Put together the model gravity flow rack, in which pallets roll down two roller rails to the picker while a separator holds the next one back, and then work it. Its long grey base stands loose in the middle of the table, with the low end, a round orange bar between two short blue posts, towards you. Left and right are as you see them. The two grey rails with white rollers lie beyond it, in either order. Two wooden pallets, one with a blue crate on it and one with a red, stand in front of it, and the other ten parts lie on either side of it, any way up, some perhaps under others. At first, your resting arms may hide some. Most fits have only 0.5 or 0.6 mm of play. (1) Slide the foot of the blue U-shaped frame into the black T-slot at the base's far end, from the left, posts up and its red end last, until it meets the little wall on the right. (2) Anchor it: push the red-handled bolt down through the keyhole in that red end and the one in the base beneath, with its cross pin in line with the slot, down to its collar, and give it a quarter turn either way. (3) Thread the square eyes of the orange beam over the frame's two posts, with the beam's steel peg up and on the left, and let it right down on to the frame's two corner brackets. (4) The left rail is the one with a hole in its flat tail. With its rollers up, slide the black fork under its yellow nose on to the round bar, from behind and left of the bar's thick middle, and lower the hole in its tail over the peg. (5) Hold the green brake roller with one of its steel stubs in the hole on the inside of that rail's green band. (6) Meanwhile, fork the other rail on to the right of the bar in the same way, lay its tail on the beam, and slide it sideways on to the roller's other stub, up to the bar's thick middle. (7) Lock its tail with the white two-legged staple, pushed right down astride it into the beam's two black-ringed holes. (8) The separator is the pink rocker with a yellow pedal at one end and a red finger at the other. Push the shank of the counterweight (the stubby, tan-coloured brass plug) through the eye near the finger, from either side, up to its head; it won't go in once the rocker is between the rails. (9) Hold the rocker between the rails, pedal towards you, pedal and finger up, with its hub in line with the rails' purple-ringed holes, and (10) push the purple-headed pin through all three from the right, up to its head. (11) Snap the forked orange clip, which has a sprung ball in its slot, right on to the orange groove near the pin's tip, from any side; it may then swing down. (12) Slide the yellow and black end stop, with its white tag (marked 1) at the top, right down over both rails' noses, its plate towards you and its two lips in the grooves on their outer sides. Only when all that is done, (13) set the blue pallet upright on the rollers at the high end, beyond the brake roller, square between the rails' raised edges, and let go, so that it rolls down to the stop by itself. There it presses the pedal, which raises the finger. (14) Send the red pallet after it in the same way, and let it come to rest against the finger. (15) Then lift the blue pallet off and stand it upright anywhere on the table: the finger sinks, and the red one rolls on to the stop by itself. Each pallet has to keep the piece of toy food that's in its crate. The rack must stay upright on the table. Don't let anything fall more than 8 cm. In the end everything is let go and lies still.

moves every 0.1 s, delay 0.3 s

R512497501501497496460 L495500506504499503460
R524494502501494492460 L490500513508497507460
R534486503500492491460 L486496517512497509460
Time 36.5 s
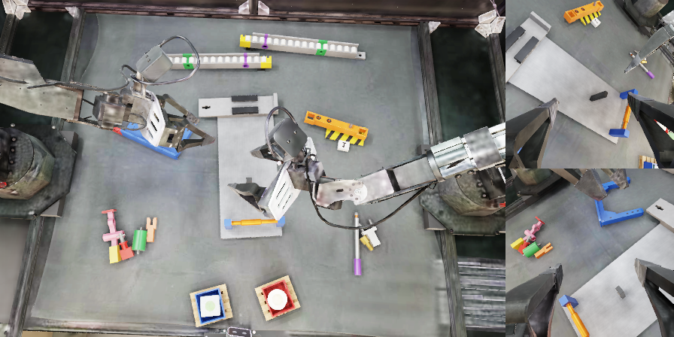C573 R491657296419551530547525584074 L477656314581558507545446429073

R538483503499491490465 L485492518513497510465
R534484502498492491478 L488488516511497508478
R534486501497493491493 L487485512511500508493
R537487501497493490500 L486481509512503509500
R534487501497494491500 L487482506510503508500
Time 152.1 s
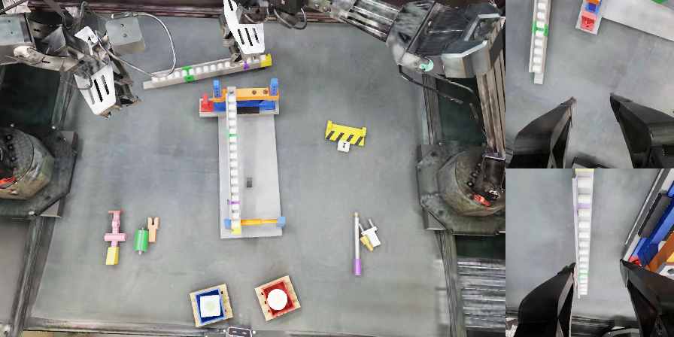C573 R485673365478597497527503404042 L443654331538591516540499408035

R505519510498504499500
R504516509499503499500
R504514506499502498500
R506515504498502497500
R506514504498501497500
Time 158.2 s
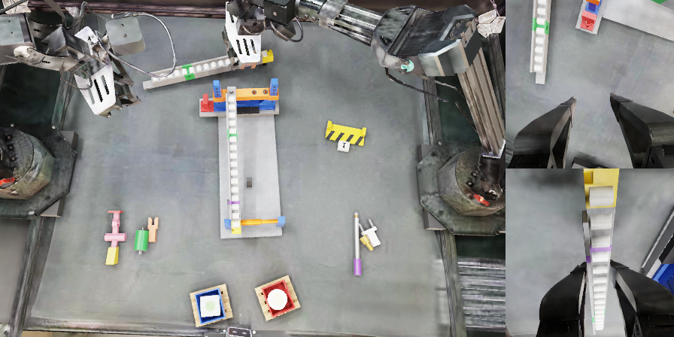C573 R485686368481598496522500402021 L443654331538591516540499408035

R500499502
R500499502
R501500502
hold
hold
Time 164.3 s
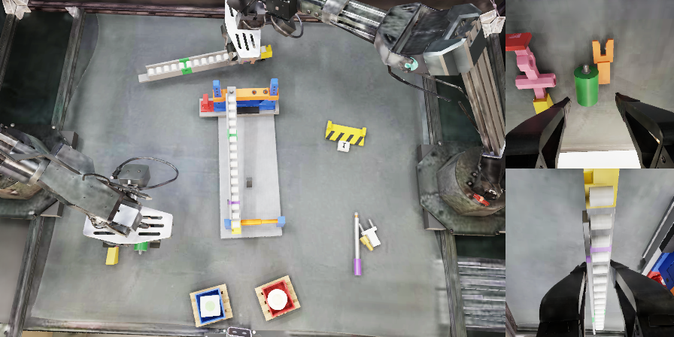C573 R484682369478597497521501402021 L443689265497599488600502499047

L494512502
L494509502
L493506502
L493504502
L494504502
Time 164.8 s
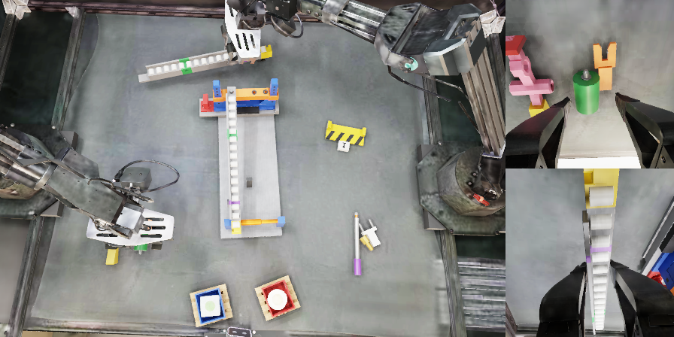C573 R484682369478597497521501402021 L443692265497599488600503500047

L494504502
L494504502
L495502501
L497501501
hold
hold
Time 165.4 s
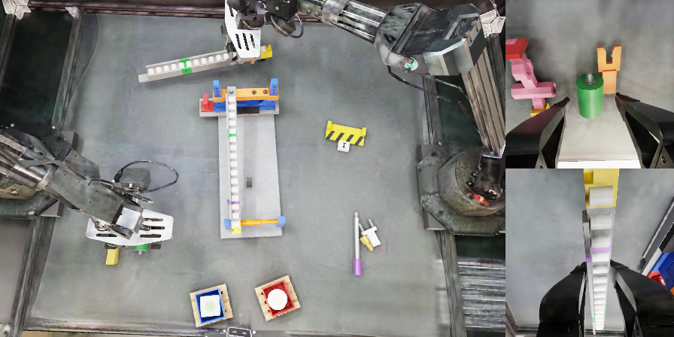C573 R484682369478597497521501402021 L442693265497599488600503499047

hold
L500500501500500501460
L500500500500500500460
L501500500500500500466
L501500500500500500475
L500500500500500500475
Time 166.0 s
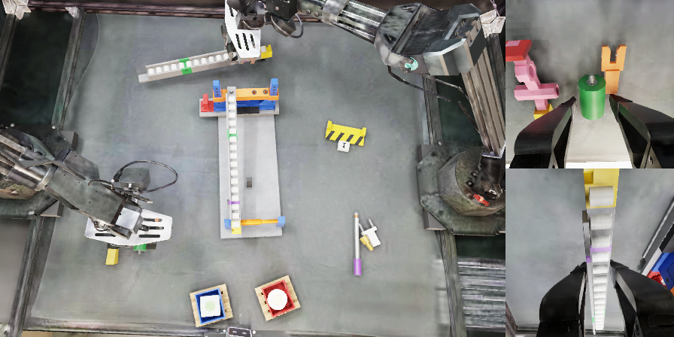C573 R484682369478597497521501402021 L441693265496599488600504499030

L501500500500500500475
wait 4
L500491500
L500482501
L503474500
L504471499
L504479498
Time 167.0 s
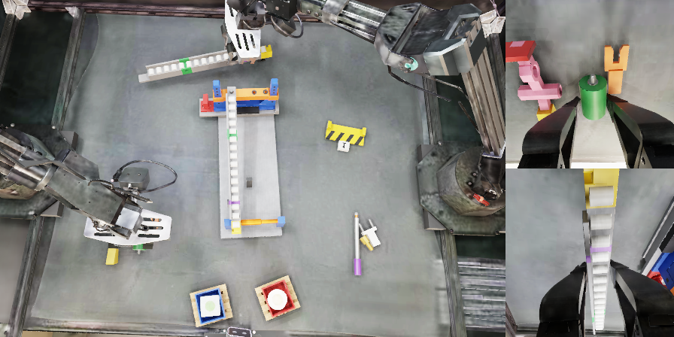C573 R484682369478597497521501402021 L440693266494599489600505498026

L505487498
L505493498
L505494499
L504495499
L505494499
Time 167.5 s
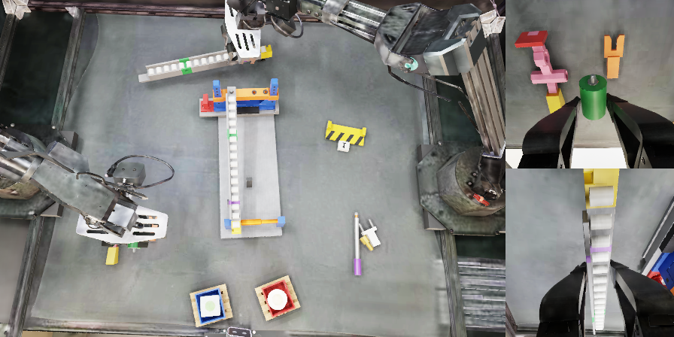C573 R484682369478597497521501402021 L440686266494599489600506497026

L504496499
L502498499
hold
hold
hold
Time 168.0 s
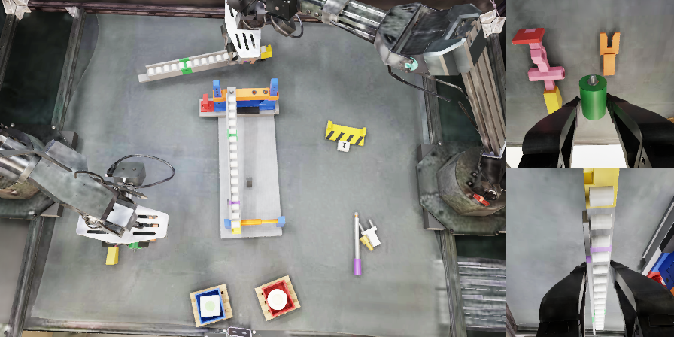C573 R484682369478597497521501402021 L441685265495599488600504498026

R510490498501499500490
R521479496501497501490
R519481498
R522479500501498500490
R526479498501497499490
R530473497501496500490
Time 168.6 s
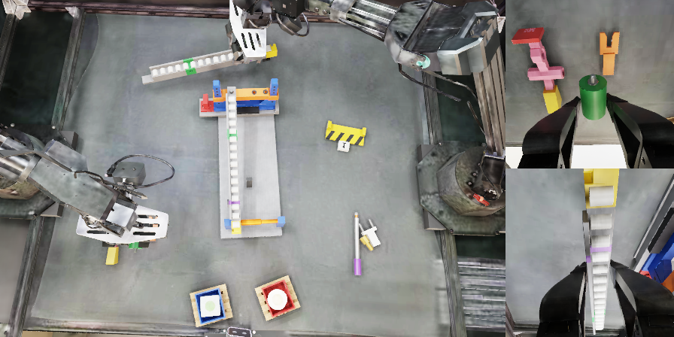C573 R488678367478597497523502403021 L441685265495599488600504498026

R523480499
R524482499500498500490
R528480497500497499490
R531475496501497499490
R523482498
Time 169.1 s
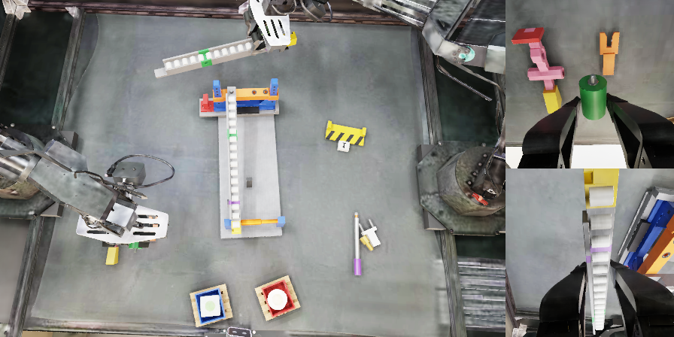C573 R497668366477597497526504404021 L441685265495599488600504498026

R525487497501497499490
R532489496500495499490
R537486495500495499490
R528491498
R529500497500497498490
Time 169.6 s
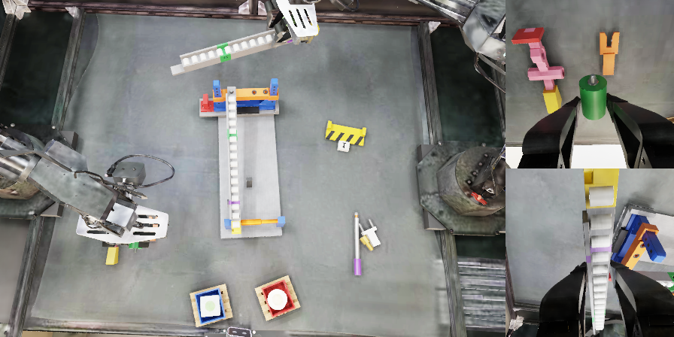C573 R508658364477597498531505405021 L441685265495599488600504498026

R534509494500496498490
R541511495501496499490
R529509499
R524511496500493498490
R524513492501487497490
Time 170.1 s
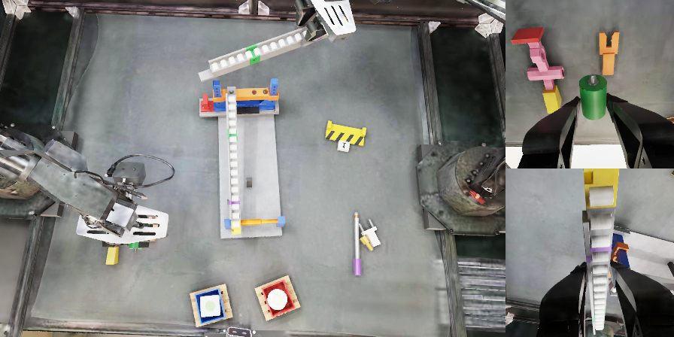C573 R523653361477597498537507407021 L441685265496599488600504498026

R519506490502482496490
R512499491503480496490
R508500490503479495490
R506503489503478495490
R504506487503477495490
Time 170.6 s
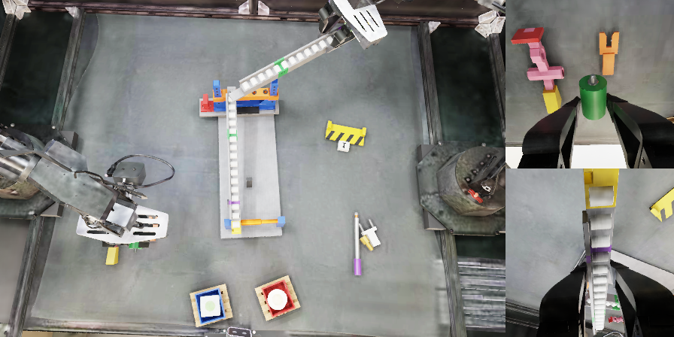C573 R532654358478597498550510414021 L441685265496599488600504498026

R504508487503477495490
R504510487502477495490
R504512487502477495490
R504512487502477495490
R504512488503477495490
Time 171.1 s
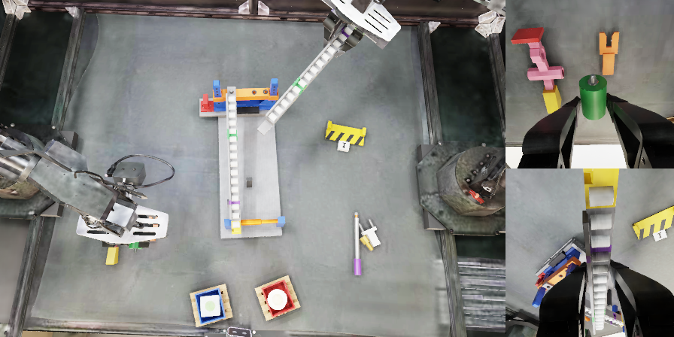C573 R535652354482598498576513436021 L441685265496599488600504498026

R504512488503476495490
R503511488503476495490
R503511488502477495490
R503512487502477495490
R503512487502477495490
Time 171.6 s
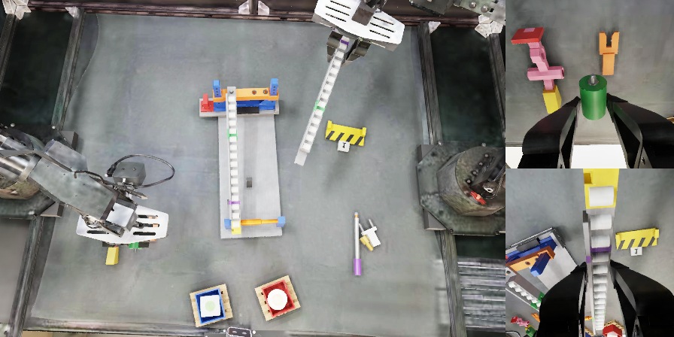C573 R537653349487599498595512471021 L441685265496599488600504498026

R503511487502477495490
R502512487502477495490
R502512487502477495490
R502512487502477495490
R502512487503477495490
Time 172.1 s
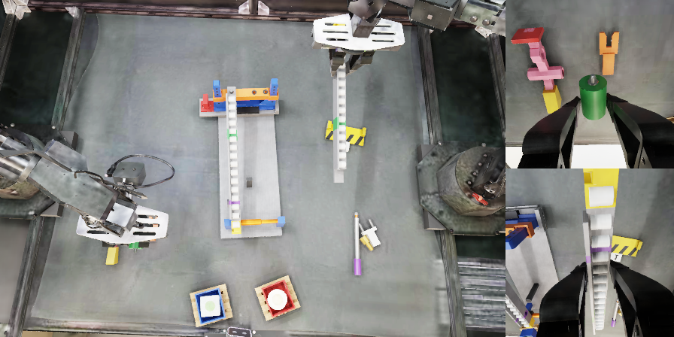C573 R538655344491600499600509502021 L441685265496599488600504498026

R501512488502478495490
R501511489502481495490
R501510491501484495490
R501510491501485495490
R501511492501485495490
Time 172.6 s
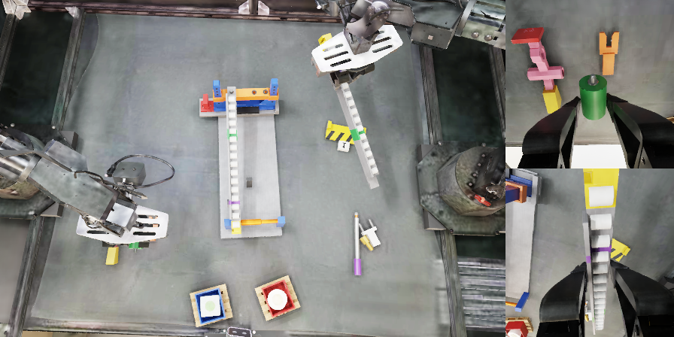C573 R539656338495600502592504539021 L441685265496599488600504498026

R501511491501485496490
R501510494501489496490
R500508496500494497490
R500508498500497497490
R500508499499498497490
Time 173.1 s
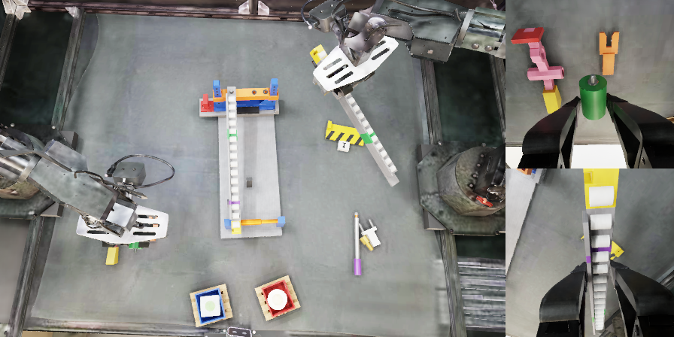C573 R539657335497600504582500558021 L441685265496599488600504498026

R500508499499498497490
R500509499499498497490
R500508499499499497490
R500507500
R500504500
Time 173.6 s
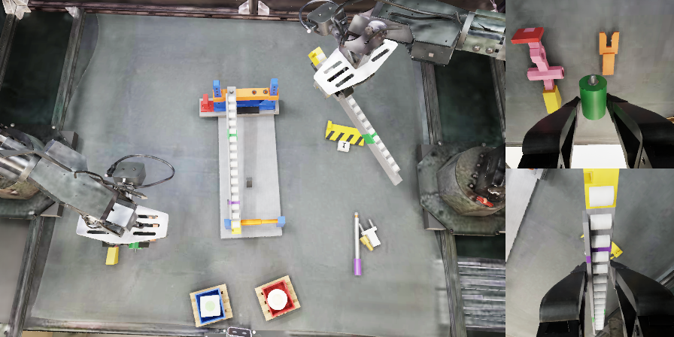C573 R539658334498600505580499560021 L441685265496599488600504498026

R500502500
hold
hold
hold
hold
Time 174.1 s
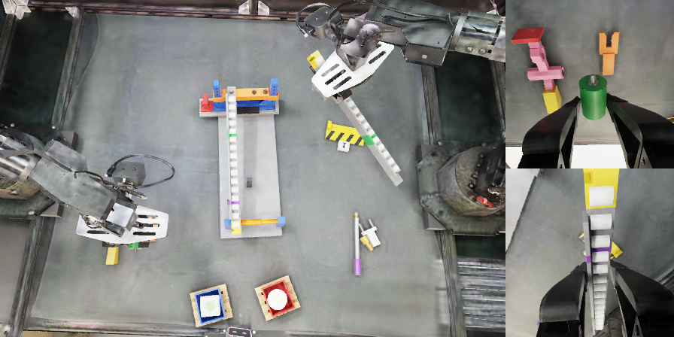C573 R539659334500600504579498561021 L441685265496599488600504498026

R499501495501492499490
R500503490502483498490
R500503487502479498490
R500503486502478497490
R500502487503478497490 L507496507500505499490
R500502486503478498490 L514492513499510499490
R499502487503479498490 L522487521499515498490
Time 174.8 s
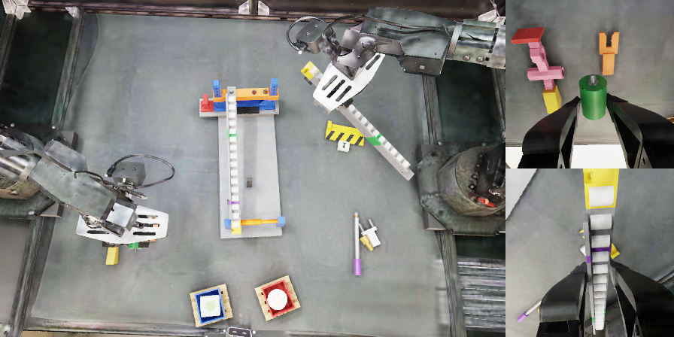C573 R539661331502600505565494576021 L441685265496599488600504498026

R499501487503480498490 L526485526498518499490
R500499491502486499490 L519490520499513499490
R500500491502486499490 L520490520499513499490
R499500490502484499490 L522489521499517499490
R499498492502487499490 L518491519499512500490
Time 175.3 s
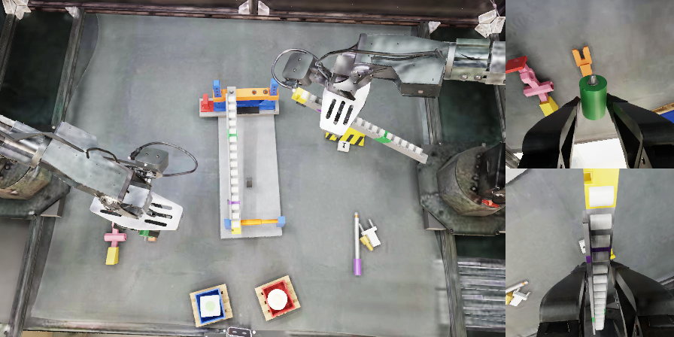C573 R538663325505599510538489592021 L447680271496599487598501480026

R499498490502486499490 L520490521499513500490
R499499490502483498490 L524488523499517499490
R500500491501487499490 L519491518499513499490
R499500491501486499490 L520490520499513499490
R499501490502484498490 L524488523499517499490
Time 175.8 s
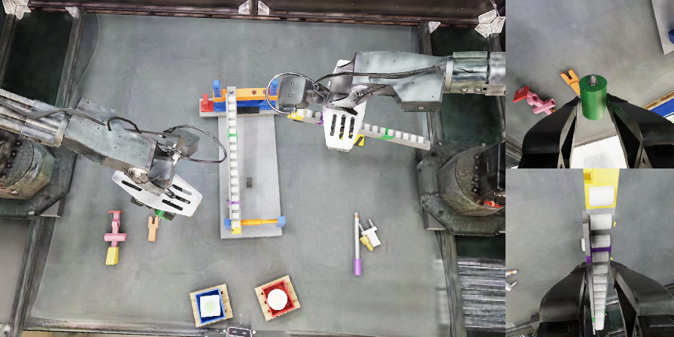C573 R537663321506599513513486598021 L457674280494599486590499456026

R499500491502487498490 L519490519499513499490
R498501489502486498490 L520489522499513499490
R498502489502483497490 L524487523499516498490
R499503491502487497490 L520490520499513499490
R498504490502486497490 L521490521499513499490
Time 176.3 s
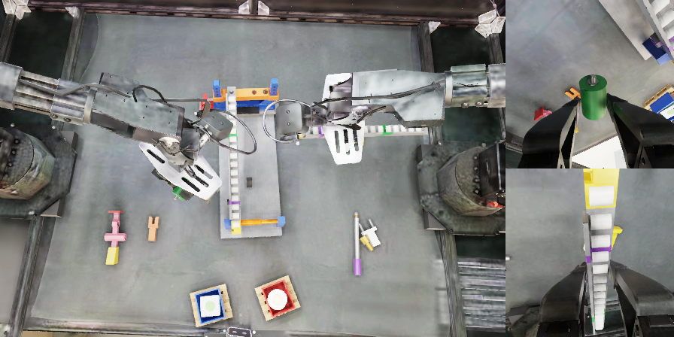C573 R536664316505599516492484598021 L465670287493599485579497438026

R498504489502483496490 L525490524498517498490
R499503491501487497490 L519492519499513498490
R499504489501486497490 L521495522499513498490
R498504488502483496490 L525496524499518498490
R496505485503479495490 L531496529498521498490
